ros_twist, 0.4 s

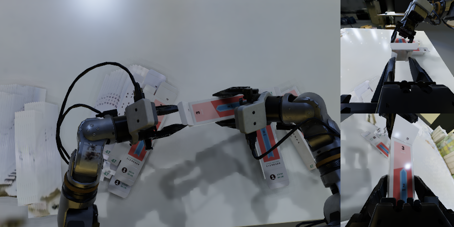R 319 -93 103, 18 83 -53, 89 10 45, 51. L 296 -11 129, 22 -94 -25, -97 -23 -1, 28. Camera 102 13 916, 25 -1 -97, -3 -100 0

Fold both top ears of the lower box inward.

right_twist: {linear: {x: 0.000, y: -0.001, z: -0.001}, angular: {x: 0.00, y: 0.00, z: -0.01}}
right_gripper: {position: 0.039}
left_twist: {linear: {x: 0.001, y: -0.011, z: -0.002}, angular: {x: 0.00, y: 0.00, z: 0.00}}
left_gripper: {position: 0.027}
